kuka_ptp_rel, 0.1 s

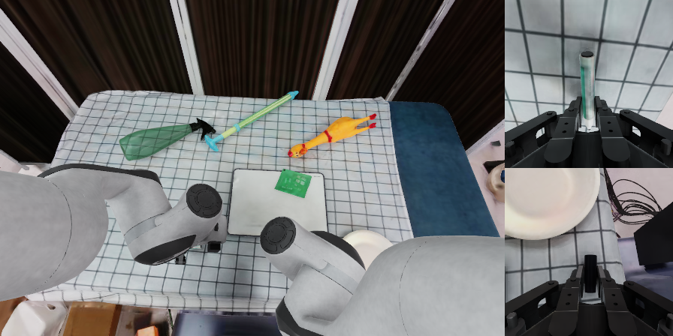R joints -12 5 34 -160 -39 144 110, 290 -172 31, -8 -39 -92, -99 13 3, 15. L joints 11 9 -23 -154 46 146 -15, 356 206 31, -4 36 -93, -99 -10 1, 14. Camera 183 -8 792, 49 3 -87, 6 -100 0

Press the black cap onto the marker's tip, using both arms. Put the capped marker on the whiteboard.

R: PTP_REL {A1 0.65, A2 -1.71, A3 -1.43, A4 -0.18, A5 3.19, A6 1.48, A7 -11.80}
R: GRIP(0.0)
L: PTP_REL {A1 -0.31, A2 -0.25, A3 -0.03, A4 1.52, A5 -5.34, A6 -0.08, A7 -4.12}
L: GRIP(0.1)
